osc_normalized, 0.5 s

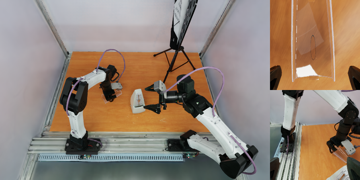R 160 -60 315, 9 96 -27, 99 -10 -2, 92. L 325 174 42, -3 1 -100, -89 -45 2, 92. Camera -172 6 942, 51 -1 -86, 0 -100 1

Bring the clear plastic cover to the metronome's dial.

[0.000, 0.000, 0.000, 0.000, 0.000, 0.000, -0.99, 0.001, -0.003, -0.063, 0.001, 0.003, -0.002, -1.00]
